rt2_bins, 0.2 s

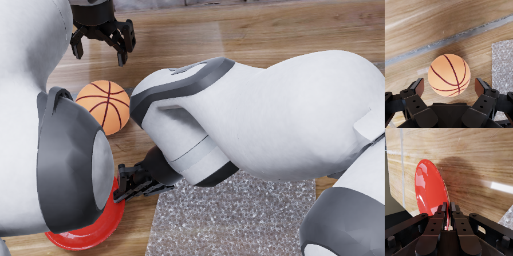R 468 151 70, -5 70 -72, 9 -71 -70, 5. L 717 173 177, -6 3 -100, -33 -94 -1, 79. Camera 43 74 894, 56 -7 -83, -12 -99 0

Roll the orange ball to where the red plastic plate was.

0 128 128 129 128 129 128 254 128 128 128 128 128 128 18
